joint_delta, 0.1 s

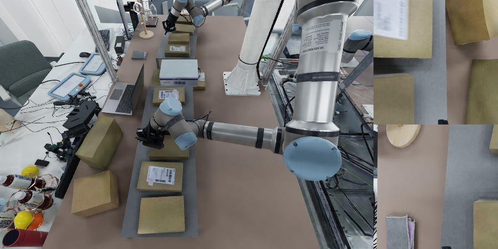R joints 53 -80 100 -59 100 143, 611 -437 168, 50 1 -87, -87 -2 -50, 0. L joints -66 -90 -92 -138 -110 -138, 600 637 174, 50 1 -87, 87 2 50, 1. Camera 376 1055 918, 2 -58 -81, -100 -3 0

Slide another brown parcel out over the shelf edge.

R489509464528491507500 L514488533475510493499
